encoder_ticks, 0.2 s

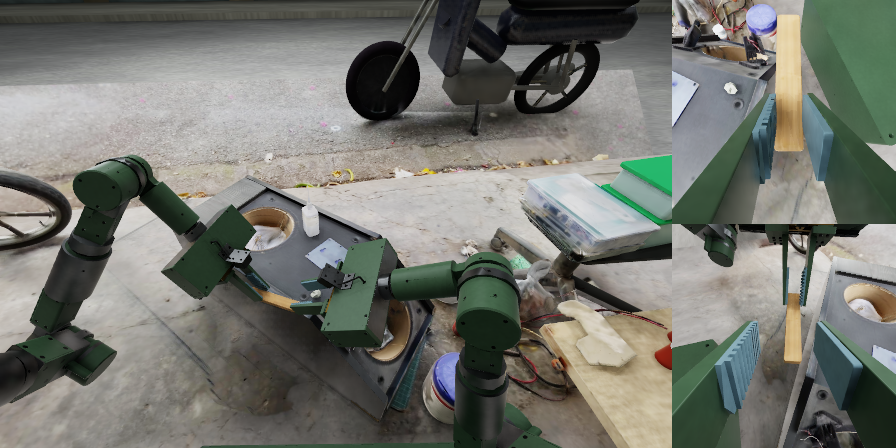R joints 123 -107 -114 -123 -144 -108 164, 414 47 507, 26 79 -55, 96 -29 3, 40. L joints -128 -78 125 -120 -74 111 32, 459 143 461, -19 -55 -82, -94 33 0, 19. Torso joints 184. Base. Camera 140 -3 933, 73 -1 -69, -1 -100 0
3451,825,747,643,413,816,3917,40,591,1155,3466,680,1211,3306,2410,19,184,0,0,2048

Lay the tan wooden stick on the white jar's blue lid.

3450,826,750,643,416,816,3913,40,591,1155,3466,680,1211,3306,2410,7,184,0,0,2048
